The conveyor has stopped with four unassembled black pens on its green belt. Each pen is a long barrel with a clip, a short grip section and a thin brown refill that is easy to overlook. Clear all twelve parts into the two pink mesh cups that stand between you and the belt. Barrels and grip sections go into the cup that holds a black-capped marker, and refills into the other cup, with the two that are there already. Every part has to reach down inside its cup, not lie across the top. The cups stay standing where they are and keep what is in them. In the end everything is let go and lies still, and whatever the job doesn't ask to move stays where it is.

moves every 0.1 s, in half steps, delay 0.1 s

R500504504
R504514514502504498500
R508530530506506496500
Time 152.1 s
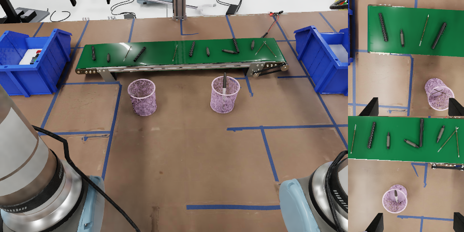C551 R554572404496600503600503507089 L442577410500600500600500507089

R514552548510512492500
R519572566516516488500
R525592582520522486500
R529608592524526484500
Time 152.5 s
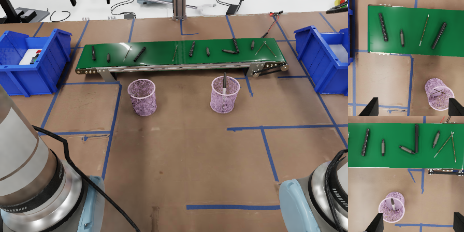C551 R556578409500600507600500503089 L442577410500600500600500507089

R533622600528530482500
R535632600532534482500
R537636598536536482500
R541638590538540484500
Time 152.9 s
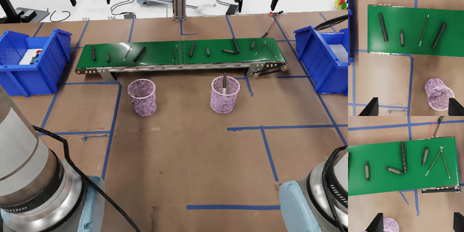C551 R560594422510598519599492489089 L442577410500600500600500507089

R543636580542542484500
R543630566542542486500
R542624552544542488500
R542614538544542490500
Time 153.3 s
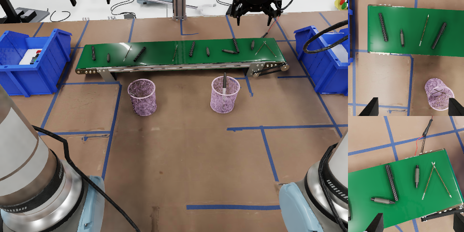C551 R565608431519593531596489473089 L442577410500600500600500507089

R542602524544540492500
R540588512542538494500
R538576502538536496500
R534562494536532496500
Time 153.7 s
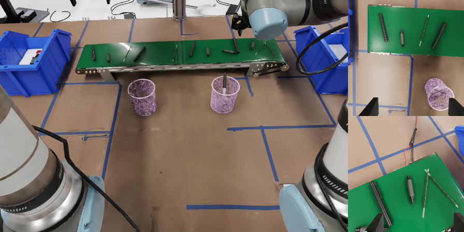C551 R570621435529585543589492455089 L442577410500600500600500507089

R528550490530528498500
R524538488526522498500
R516528490518516500500
R510518492512510500500
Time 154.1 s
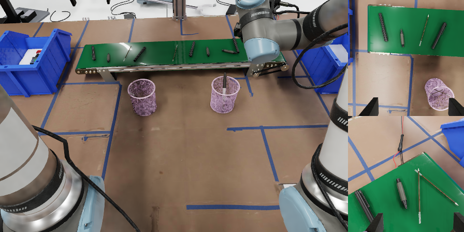C551 R574627434536579550583498444089 L442577410500600500600500507089

R506510494506506500500
R502506496
hold
hold
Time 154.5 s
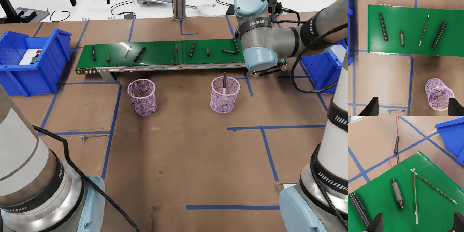C551 R575629433538577552581500441089 L442577410500600500600500507089

hold
hold
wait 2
R502502502500498500460
R502504504500498500460
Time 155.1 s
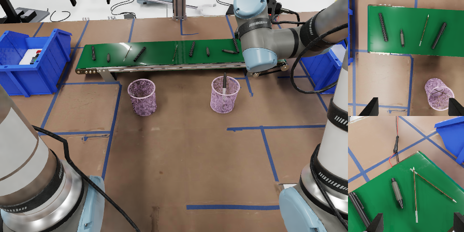C551 R575629433538577552581500441089 L442577410500600500600500507089

R504506506500498500460
R506506506
R506508506500500500460
R506508506500500500460
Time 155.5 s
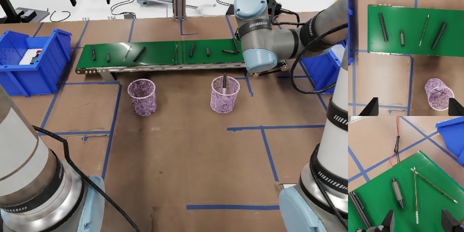C551 R575630433537577552581500442049 L442577410500600500600500507089

R506508506500500500466
R506508508500500500466
R506510510500500500473
R508512510500500500486
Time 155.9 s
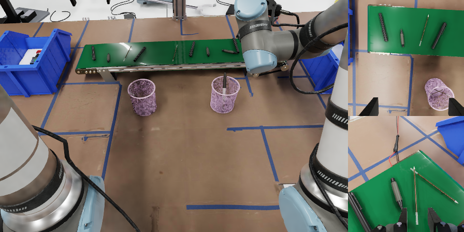C551 R575631434537577552581500442018 L442577410500600500600500507089

R506510510
R506512510
R506512510
R506510508
